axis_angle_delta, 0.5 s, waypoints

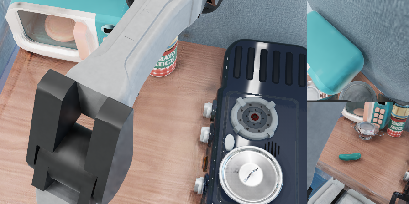R 497 -62 140, 51 50 -71, 71 -71 1, 74. Camera -11 -161 793, 47 10 -88, 21 -98 0

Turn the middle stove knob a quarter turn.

position: -7.7 -2.2 3.2; rotation: -0.90 0.06 0.43 23.8; gripper: 7.3
